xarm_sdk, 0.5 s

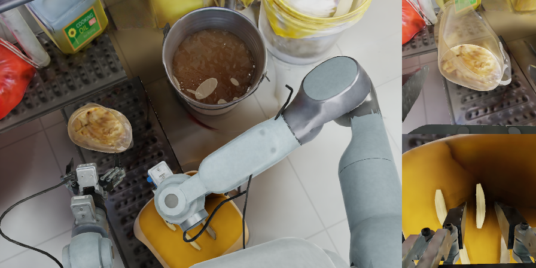R 251 44 194, 4 0 -100, 31 -95 1, 33. L 433 214 245, 83 -11 -55, -14 -99 -1, 101. Camera 107 37 1437, 25 -7 -97, -28 -96 0
right.set_servo_cartesian([251.1, 43.9, 194.3, 179.6, -2.0, 17.9])
right.set_gripper_position(274)
left.set_servo_cartesian([432.7, 213.6, 244.9, -178.7, -56.6, -9.2])
left.set_gripper_position(850)

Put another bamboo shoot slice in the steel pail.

right.set_servo_cartesian([249.9, 44.6, 194.2, 179.9, -2.1, 17.9])
right.set_gripper_position(26)
